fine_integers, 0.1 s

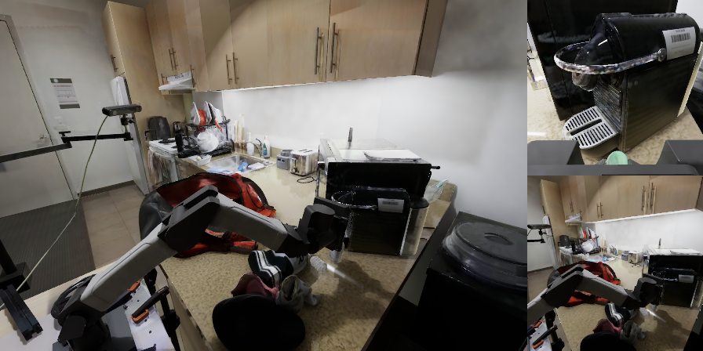R 641 -239 251, 97 6 -22, 6 -100 -2, 23. Camera 83 -510 689, 63 70 -35, 73 -68 -4
64086,-23907,25082,-24113,-564,-19324,2275

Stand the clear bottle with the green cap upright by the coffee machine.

64133,-23713,24325,-24154,-492,-19209,5390
